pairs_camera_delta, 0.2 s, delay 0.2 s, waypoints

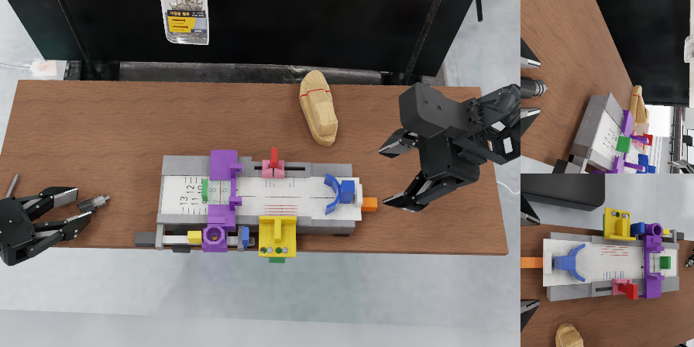R 181 6 792, -58 33 75, 2 -91 42, 71. L -284 53 875, 77 -31 56, 56 75 -35, 40. Camera 936, 0 -42 -91

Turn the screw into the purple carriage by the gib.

R: position x=+0 y=+0 z=+0 rotation rx=+0.4 ry=+0.0 rz=+0.5 grip=-1 | L: position x=+11 y=-2 z=+14 rotation rx=+0.0 ry=+0.6 rz=+0.2 grip=-40
